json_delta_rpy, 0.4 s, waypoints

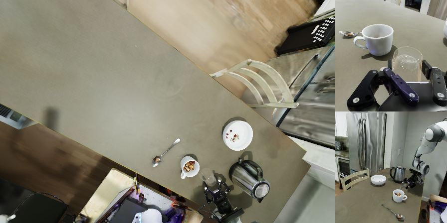R 393 -118 58, 47 81 -36, 87 -50 0, 61. Camera 576 465 771, -1 -24 -97, 57 -80 19

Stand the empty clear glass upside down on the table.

{"arm": {"position": {"x": 0.0, "y": 0.0, "z": -8.0}, "rotation": {"roll": 0.0, "pitch": 0.0, "yaw": -0.1}, "grip": 0.32}}
